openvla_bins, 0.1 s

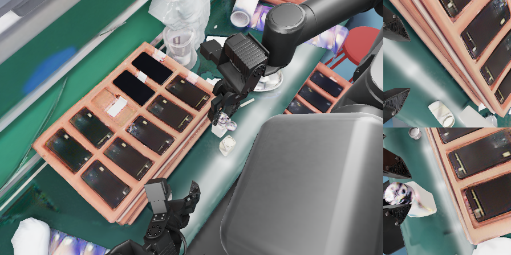R 91 -31 684, -10 49 86, 85 -40 33, 42. L -31 182 702, 14 -31 94, 96 -19 -20, 76. Camera 844, 0 -35 -94

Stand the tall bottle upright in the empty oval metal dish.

143 110 138 128 129 132 67 121 132 129 109 123 109 179
